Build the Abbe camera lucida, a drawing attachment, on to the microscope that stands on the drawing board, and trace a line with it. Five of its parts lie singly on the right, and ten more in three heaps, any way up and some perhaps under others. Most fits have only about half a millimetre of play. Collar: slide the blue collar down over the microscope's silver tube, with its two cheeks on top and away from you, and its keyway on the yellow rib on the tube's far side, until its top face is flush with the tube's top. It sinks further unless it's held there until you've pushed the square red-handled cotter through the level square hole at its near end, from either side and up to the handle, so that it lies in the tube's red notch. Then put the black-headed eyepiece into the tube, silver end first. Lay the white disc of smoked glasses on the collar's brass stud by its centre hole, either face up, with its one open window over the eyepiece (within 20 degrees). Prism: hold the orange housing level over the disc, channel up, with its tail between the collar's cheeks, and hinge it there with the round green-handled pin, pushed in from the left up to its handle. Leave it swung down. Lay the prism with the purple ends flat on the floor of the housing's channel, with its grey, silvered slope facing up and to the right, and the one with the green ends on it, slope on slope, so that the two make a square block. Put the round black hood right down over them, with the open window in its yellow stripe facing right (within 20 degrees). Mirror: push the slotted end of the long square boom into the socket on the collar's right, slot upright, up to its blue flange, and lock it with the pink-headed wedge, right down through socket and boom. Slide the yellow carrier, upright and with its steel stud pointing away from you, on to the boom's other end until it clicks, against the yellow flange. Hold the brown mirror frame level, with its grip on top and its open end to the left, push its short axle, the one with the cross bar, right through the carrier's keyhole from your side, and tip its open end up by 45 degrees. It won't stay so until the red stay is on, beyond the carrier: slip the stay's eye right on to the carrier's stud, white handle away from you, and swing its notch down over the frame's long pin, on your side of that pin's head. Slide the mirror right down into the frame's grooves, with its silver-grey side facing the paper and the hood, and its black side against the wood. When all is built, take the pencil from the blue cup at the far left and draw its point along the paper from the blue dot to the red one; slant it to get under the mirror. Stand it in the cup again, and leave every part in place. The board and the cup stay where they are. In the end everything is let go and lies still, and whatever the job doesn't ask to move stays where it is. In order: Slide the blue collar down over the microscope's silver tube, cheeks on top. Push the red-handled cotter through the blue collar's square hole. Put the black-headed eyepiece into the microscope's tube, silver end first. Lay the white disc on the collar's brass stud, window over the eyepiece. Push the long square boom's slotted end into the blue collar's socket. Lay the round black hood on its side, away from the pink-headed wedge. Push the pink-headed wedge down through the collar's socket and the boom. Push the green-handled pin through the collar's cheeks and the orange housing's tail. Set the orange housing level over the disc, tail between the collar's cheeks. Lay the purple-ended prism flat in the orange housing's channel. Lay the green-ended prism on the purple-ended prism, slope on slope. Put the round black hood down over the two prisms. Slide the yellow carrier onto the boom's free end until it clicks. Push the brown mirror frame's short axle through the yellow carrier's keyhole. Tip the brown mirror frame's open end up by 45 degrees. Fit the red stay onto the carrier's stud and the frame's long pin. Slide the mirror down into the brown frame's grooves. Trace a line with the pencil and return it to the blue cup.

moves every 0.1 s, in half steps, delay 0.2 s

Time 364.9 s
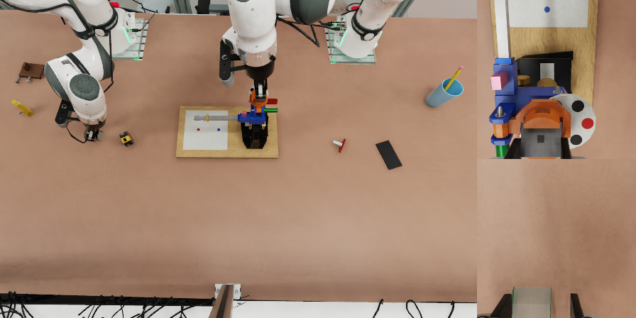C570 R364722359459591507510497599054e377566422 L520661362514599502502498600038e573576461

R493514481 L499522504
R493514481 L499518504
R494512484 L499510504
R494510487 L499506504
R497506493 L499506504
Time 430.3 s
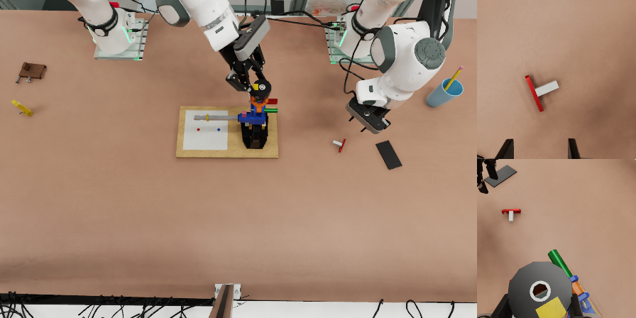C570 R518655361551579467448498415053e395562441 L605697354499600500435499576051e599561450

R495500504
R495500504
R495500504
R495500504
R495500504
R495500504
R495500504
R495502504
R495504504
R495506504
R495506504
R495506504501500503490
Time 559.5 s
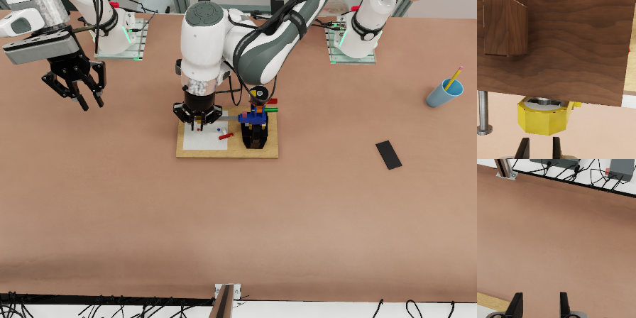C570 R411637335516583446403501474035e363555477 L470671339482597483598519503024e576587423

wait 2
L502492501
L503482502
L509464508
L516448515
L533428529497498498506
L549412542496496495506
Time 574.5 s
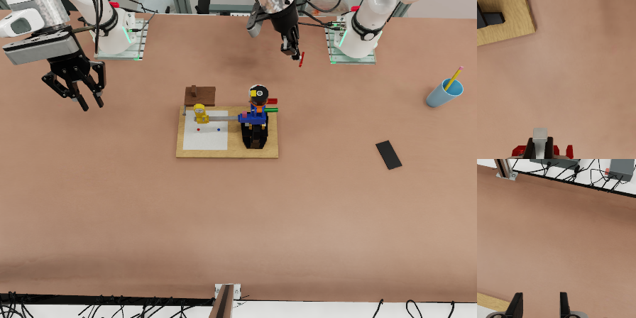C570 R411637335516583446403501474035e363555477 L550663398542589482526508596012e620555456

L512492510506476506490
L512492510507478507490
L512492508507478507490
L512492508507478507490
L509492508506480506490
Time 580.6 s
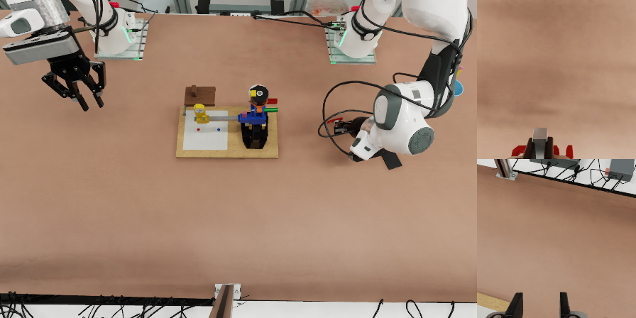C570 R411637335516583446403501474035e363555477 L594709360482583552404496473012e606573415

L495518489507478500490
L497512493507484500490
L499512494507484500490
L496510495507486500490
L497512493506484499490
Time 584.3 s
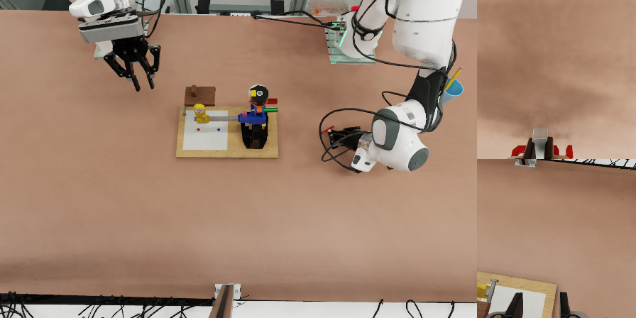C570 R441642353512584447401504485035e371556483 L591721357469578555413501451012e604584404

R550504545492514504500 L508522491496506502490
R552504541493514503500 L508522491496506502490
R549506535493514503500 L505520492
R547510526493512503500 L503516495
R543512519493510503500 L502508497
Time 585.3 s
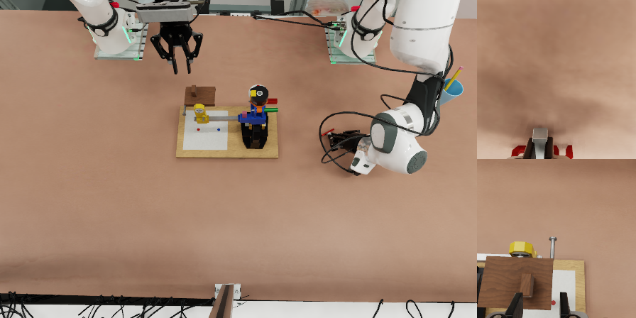C570 R463648370504583444400502497035e380557485 L592725356470578554412499453012e604586402

R512508496497504501500
R512508496497506501500
R514506497497504501500
R514506497
R509504497496504502500
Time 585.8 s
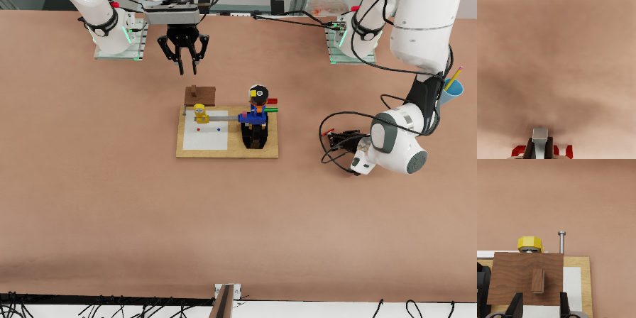C570 R466650371503583445400503499035e382557483 L592725356470578554412499453012e604586402

R504502493
R500500493
R498498492
R497498491
R496498492
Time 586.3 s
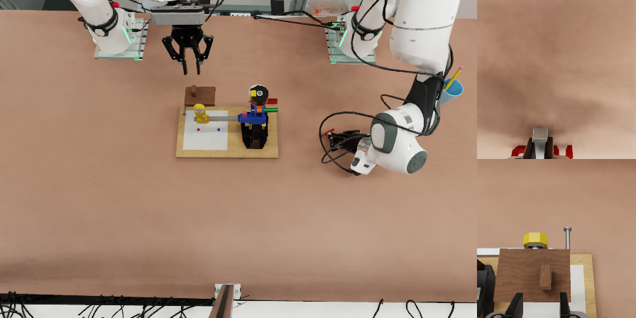C570 R468651372502584445400502500035e383557481 L592725356470578554412499453012e604586402

R497498493
R498500496
hold
hold
hold
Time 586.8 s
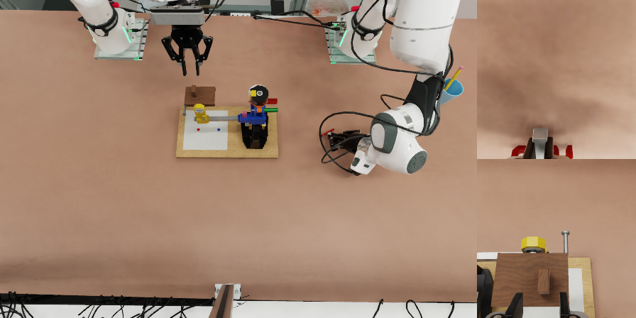C570 R468651371501583444400502501035e383557481 L592725356470578554412499453012e604586402

hold
R501506496
R502512489
R502522482
R504530479
R508534477
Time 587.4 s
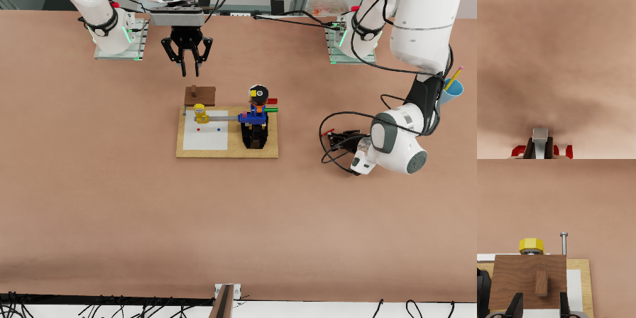C570 R467652370500582443400501501035e383557480 L592724356470578554412499453012e604586402

R512534479
R512530482
R512526486
R511516491
R512514493
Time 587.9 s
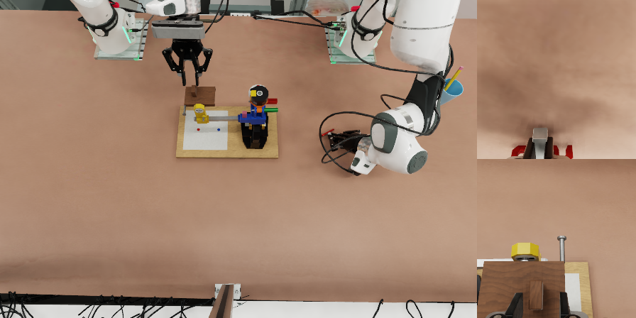C570 R467657365499582443400500502035e385556474 L592724356470578554412498453012e604586402

R510514492
R509514494
R509516494
R509516494
R509512497
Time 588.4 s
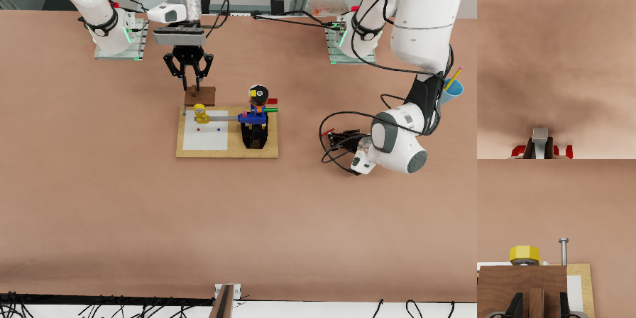C570 R467660363499582443400500502035e386556470 L592724356470578554412499453012e604586402

R510510499
R509506501
R508504503
R508502503
R508502503
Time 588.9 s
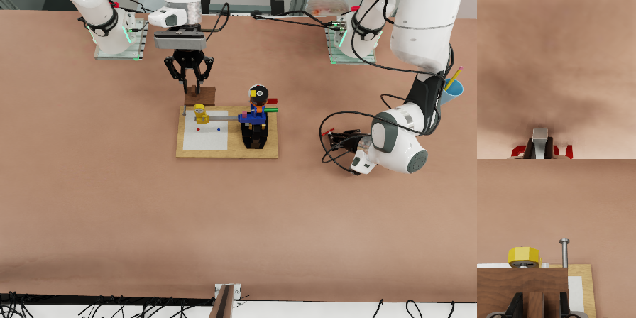C570 R467661362499583444400500502035e386556467 L592724356470578554412498453012e604586402

R505504503
R501504503
R499504502
R497504501
R496504502
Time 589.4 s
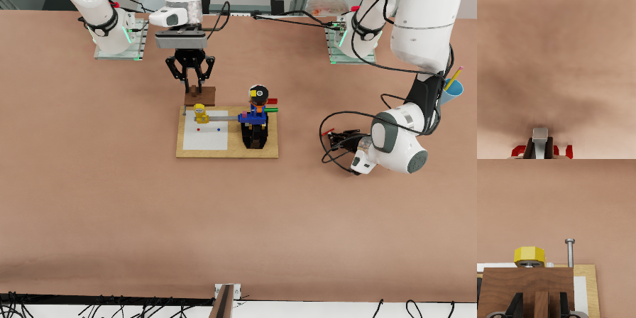C570 R469661363501582443400502501035e386556467 L592724356470578554412498453012e604586402

R496504502
R498502503
R499500502
hold
hold
hold
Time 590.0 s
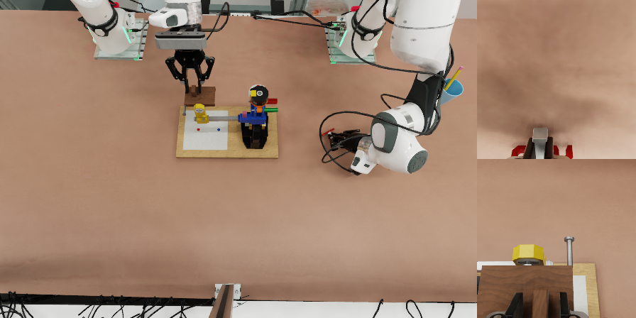C570 R468662363501583444400502501035e386556467 L592724356470578554412498453012e604586402

R500498500498500499464
R500498500498500499464
R498498499498500499465
R497498501498500499480
R496498499497500501487
R496498499497500501487
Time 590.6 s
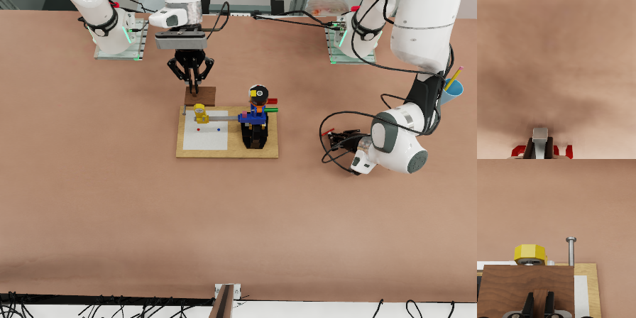C570 R469662363502583444400502500013e386556467 L592724356470578554412498453012e604586402

R496498499497500501487
hold
hold
R497498498
R497498498
R497498498
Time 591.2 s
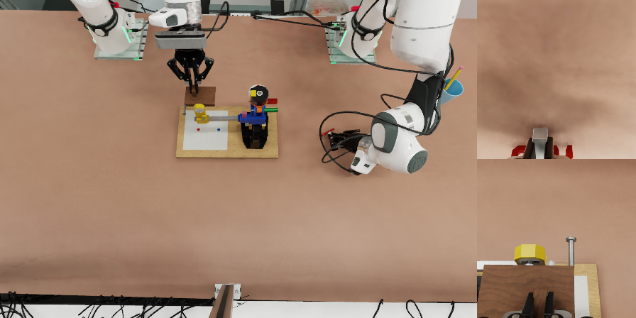C570 R469662363502582443400502500013e386556468 L592724356470578554412498453012e604586402

R497498498
R497498498
R497498498
R497498498
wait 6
R498498496503500499490 L500502500500500500516
R499498494 L500502500500500500516
R500496493507498500490 L500502500500500500516
R500496493509498501490 L500502500500500500506
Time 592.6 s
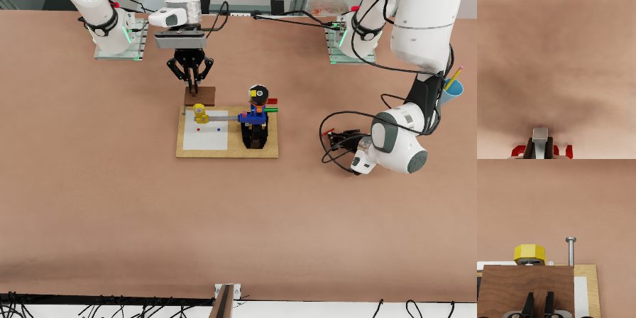C570 R468662363502582443400502500013e386556468 L592724356470578554412499453017e604586402

R503496492510496499490 L501494496
R506498494513496499490 L504486491
R508500498516496498490 L509472479
R510502499516496498490 L513460470
R512502500514496497490 L510460473
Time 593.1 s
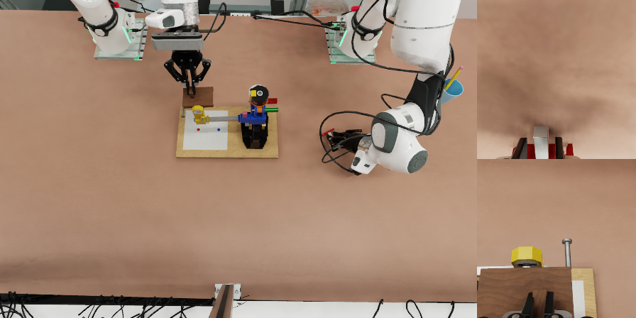C570 R467661361502582443400502500013e386556468 L592724356470578554412499453028e604585403

R512504500513498499490 L509460472501506503500
R512504500513498499490 L507464476499510504500
R513504502511498498490 L505468477501510506500
R513504502511498498490 L504474479501510506500
R512504503510498499490 L507478483498520511500
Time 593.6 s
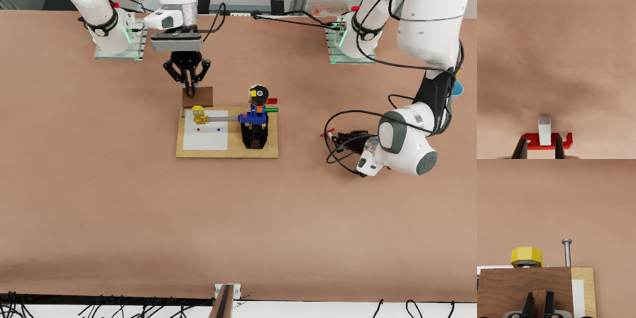C570 R467660360502583445400502499013e385556467 L595718352472579554411498455028e605584403

R512506503508498498490 L507480486497530515500
R513506506506498499490 L505482489494540520500
R511506509 L501484491493544522500
R509506511 L496488492495548523500
R509506511 L494490494495550523500
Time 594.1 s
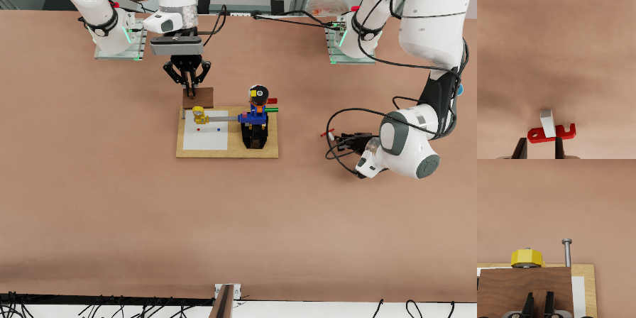C570 R467660359502585448400502499013e384555464 L596715351476580556405493470028e605584404

R508506510 L494490494493550524500
R508506510 L494492494493550524500
R507506507 L496492495493550524500
R506506506 L494492494492550523500
R504506505 L496490492492550523500
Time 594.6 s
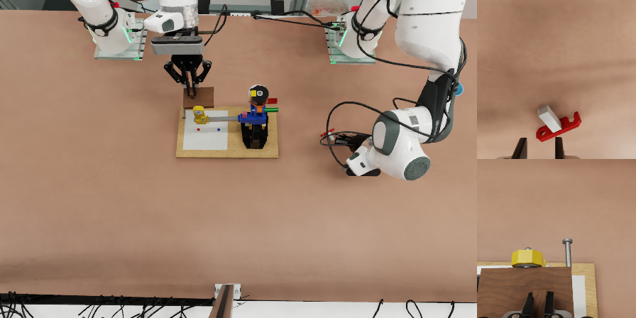C570 R468660360502586448400502499013e384555464 L596714351485580558402481501028e604584404

R502504504 L494492491489550524500
R503504502 L494494491489550524500
R503504502 L496494492489550524500
R502504501 L495496497490550522500
L496496499490550522500
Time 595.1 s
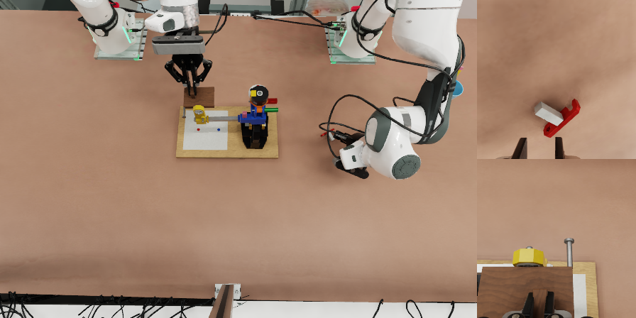C570 R468660361502586448400502498013e384555464 L596713351494582557410470533028e604582405

L495496504490550522500e517478514
L496496507491550525500e518476517
L496496507494536520500
L498496506496520514500
L502496504499508509500
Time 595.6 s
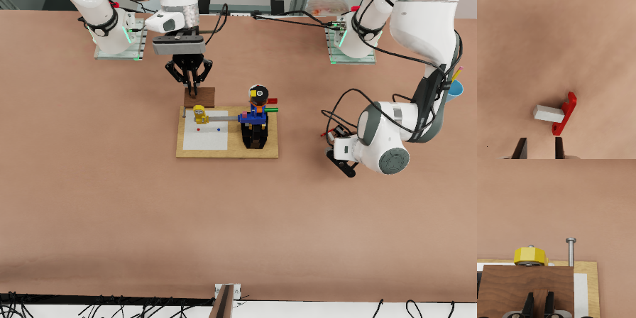C570 R468661361503586448400502498013e384555464 L595713351502585553429464560028e604580407

L502498501498504506500
L500500500498504506500
L500500500498504506500
L499498502497516512500
L501496503495530516500
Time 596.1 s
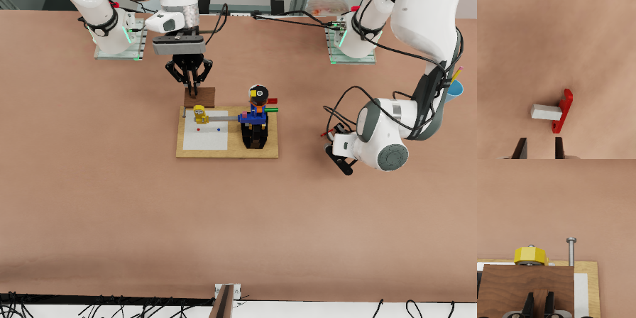C570 R468661361503586448400503498013e384555464 L595713351502585552433463564028e605579408

L499496504493540517500
L497494505491544518500
L497494505491546518500
L497494505491546518500
L498496506491546518500
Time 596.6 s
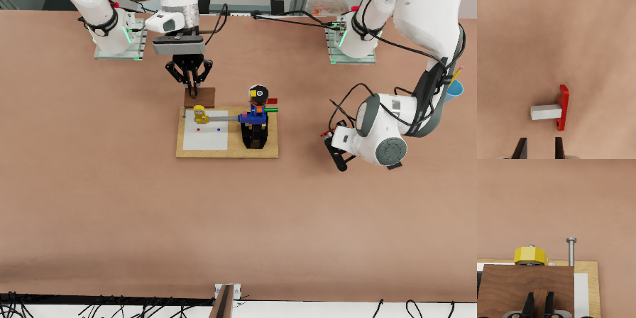C570 R468661361503586448400503498013e384555464 L596712351505588548452460578028e606577410

L498496506491546518500
L500496507491546518500
L500496507491546518500
L500496507491546518500
L501496506491546518500
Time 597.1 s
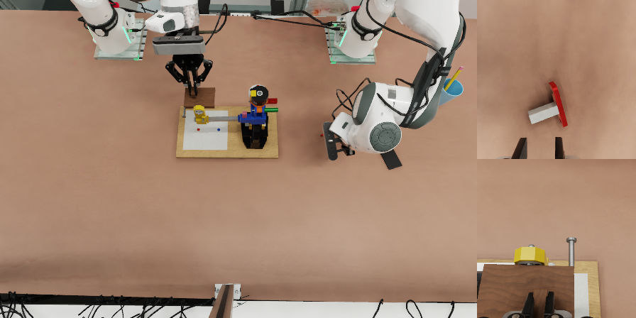C570 R468661361503586448400503498013e384555464 L595712351508591540484462591028e608573414

L501496506491546518500
L501496506491546518500
L501498506491546518500
L501498506491546518500
L501498506491546518500
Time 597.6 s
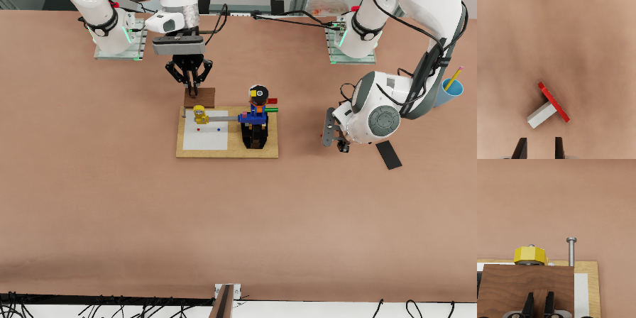C570 R468661361503586449400503498013e384555464 L595712352508595531518468593028e610569418

L501498506491546518500
L502498504491546518500
L502498504491546518500
L502500504491546518500
L502500504491546518500
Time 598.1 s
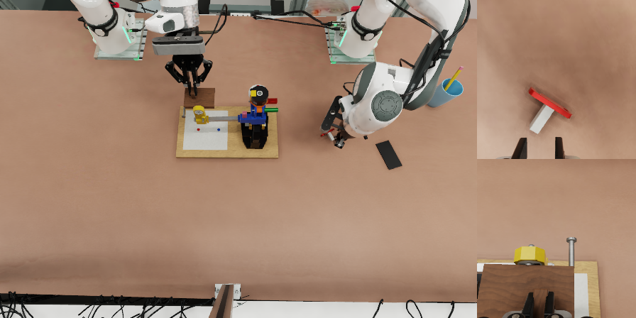C570 R468661361503586449400503498013e384555464 L594712352505597523550478584028e613566422

L502500504492546519500
L501500503492544519500
L498500503492542519500
L493500503492538519500
L492500504495532518500
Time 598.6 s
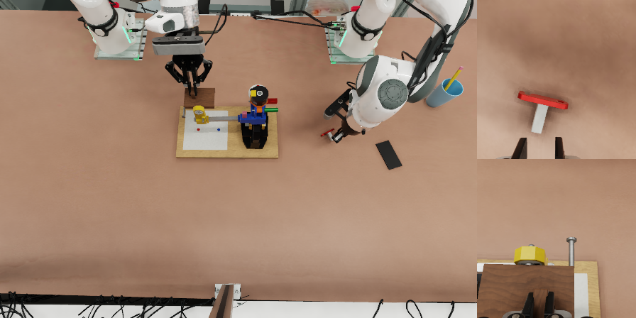C570 R468661361503586449400503498013e384555464 L595713352502599516577489563028e616564424

L493498503496526517500
L494498501498514511500
L493498500500504507500
L493498500501498506500
L491498499501496506500
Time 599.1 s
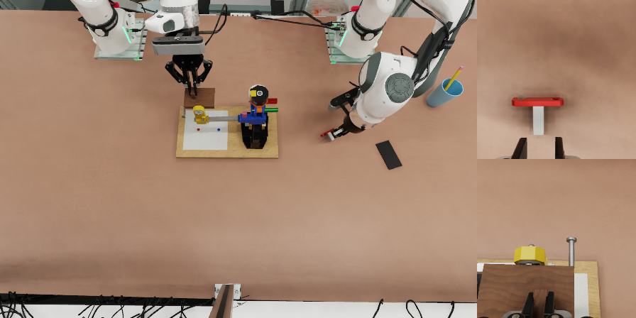C570 R468661361503586449400503498013e384555464 L596713353497599512589497546028e618563426

L494498498501496506500
L494498498501494506500
L496498499502496504500
hold
hold
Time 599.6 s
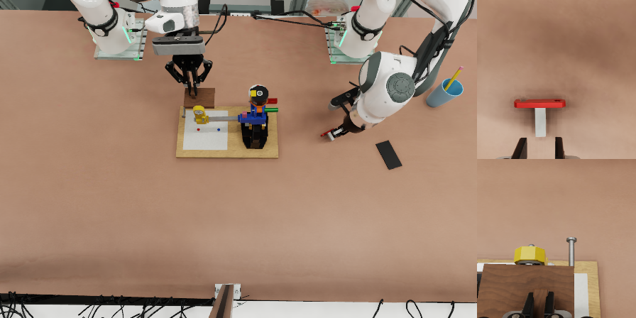C570 R468661361503586449400503498013e384555464 L595713353496599512589498546028e618563426

hold
hold
R498500499501498496490 L498508499
R498500499501498491490 L497516501
R498500496503496485490 L497530501504500501500
R496502495503494481490 L496542502
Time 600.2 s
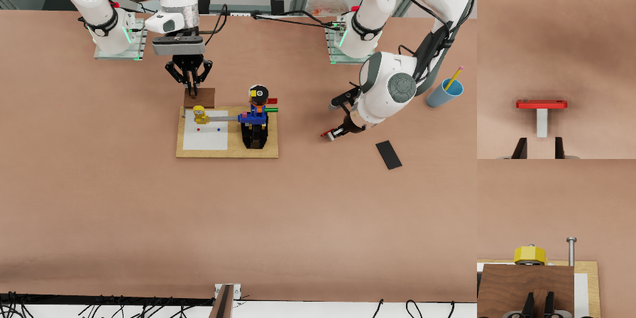C570 R468661361504586449400503499013e384555464 L595713353495599512589499547028e618563425

R496502499503496478490 L499552502
R494504501501496477490 L498556499
R496504502500498481490 L499548494
R496504502499498483490 L497544493
R498502503500498486490 L497538491
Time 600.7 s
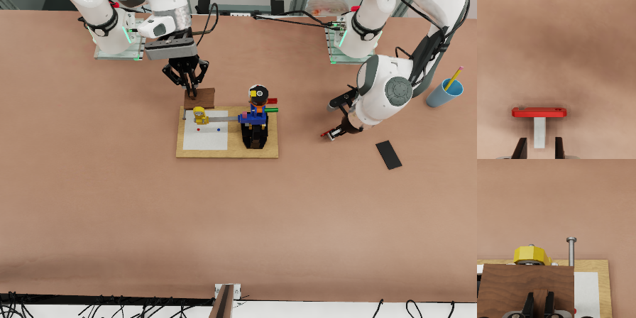C570 R468661360513586451401513498013e383555465 L594717355494599514588499547028e617565423

R498502503500498486490 L497536491
R499502502500498488490 L498532489
R499502502500498493490 L498534489
L497536491
L497534491
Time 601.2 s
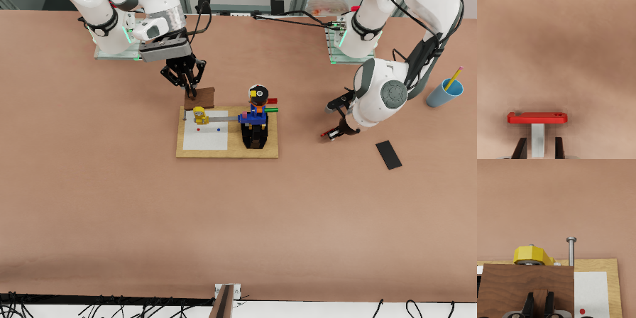C570 R468662360519585451402520498013e383555466 L594721355494599514588499547028e616566421

L498530489
L498526489
L499522487
L497520486
L497518486
